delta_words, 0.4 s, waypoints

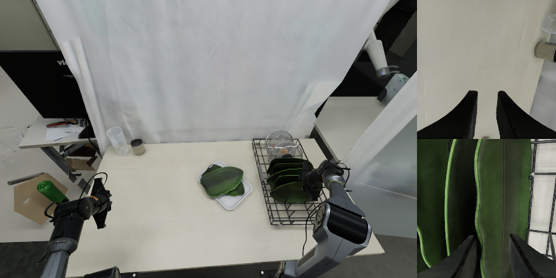R 443 749 454, 2 94 34, 5 34 -94, 32. L -359 676 334, -12 82 57, -16 -58 80, 19. Camera 913, 2 72 70, 100 -3 0

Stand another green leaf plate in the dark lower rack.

R left 14 up 47 near 3 ccw 9 tipright 5 open 1 L away 1 tipaway 0 open 1
